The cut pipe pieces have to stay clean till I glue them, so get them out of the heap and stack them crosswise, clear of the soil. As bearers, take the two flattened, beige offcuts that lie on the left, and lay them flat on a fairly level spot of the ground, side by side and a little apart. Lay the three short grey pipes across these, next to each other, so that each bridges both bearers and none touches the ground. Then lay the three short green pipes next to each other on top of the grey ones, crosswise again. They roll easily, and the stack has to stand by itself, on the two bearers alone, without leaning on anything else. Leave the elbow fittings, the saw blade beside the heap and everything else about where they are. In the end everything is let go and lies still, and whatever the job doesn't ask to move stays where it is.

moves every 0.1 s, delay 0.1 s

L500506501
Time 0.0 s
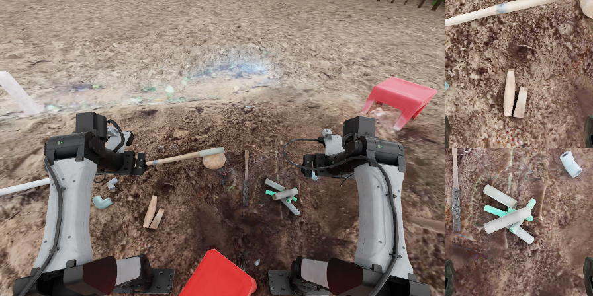C548 R580628340499589545600503498098 L426629341504589545600497499098

L499511502500500501500
L498523504500500503491
L497530504501500505491
L497525501500499505495
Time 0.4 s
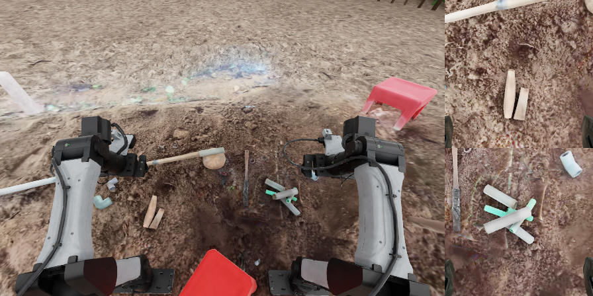C548 R580628340499589545600503498098 L426636343503590544600497499092

L497526501500499506490
L496528504502499507490
L496535504501499507495
L497525501500499506500
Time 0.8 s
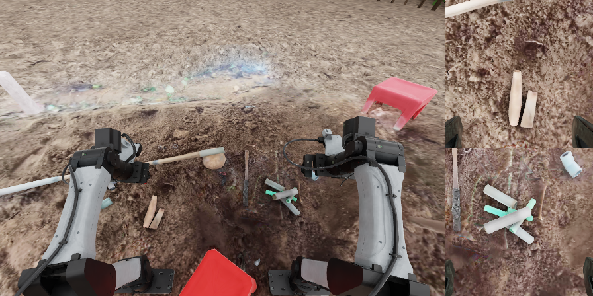C548 R580628340499589545600503498098 L425647345498590543600502499080

L497525501500499506490
L496527505501499506490
L495535505500498507495
L496526502500498505500
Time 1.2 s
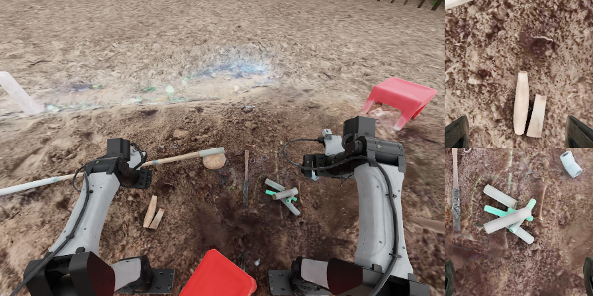C548 R580628340499589545600503498098 L424659346494590542600508498071

L496528502500498506490
L496532505500499506490
L496539505499499507495
L496530502498498505500
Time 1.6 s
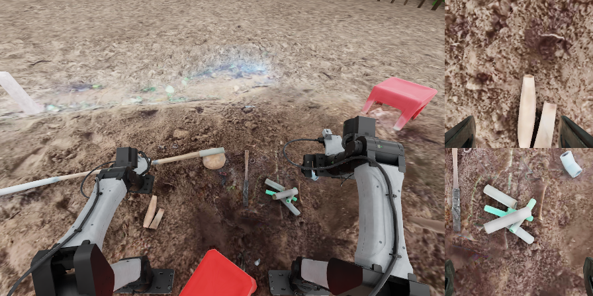C548 R580628340499589545600503498098 L423669348488590543599514498061

L496530501498498505491
L495532504500499506491
L496538503498499506500
L497532500497499505500
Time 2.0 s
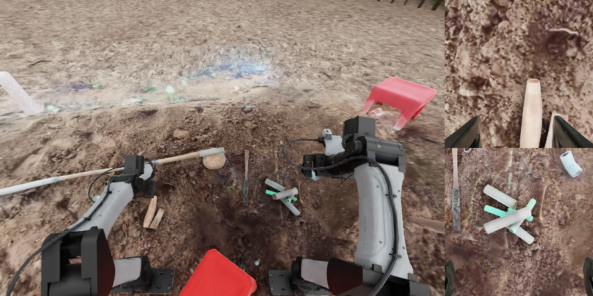C548 R580628340499589545600503498098 L422683349483589542598519498052

L497525500497499504500
L497520501498499502500
L498520501497499502500
L499517500497499501500
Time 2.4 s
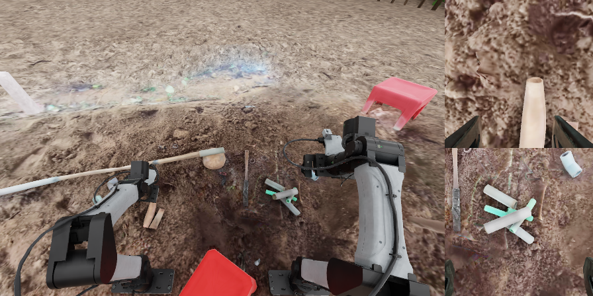C548 R580628340499589545600503498098 L421690349482590539598521498052

L499514500
L499510501
L499507501499500501500
L499506500
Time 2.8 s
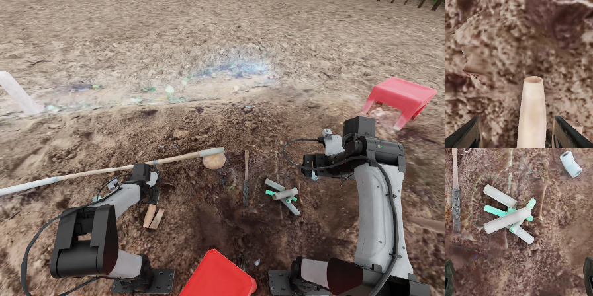C548 R580628340499589545600503498098 L421695349481591536598521498052

L499507501
L499508501499500501500
L499509500
L499505500
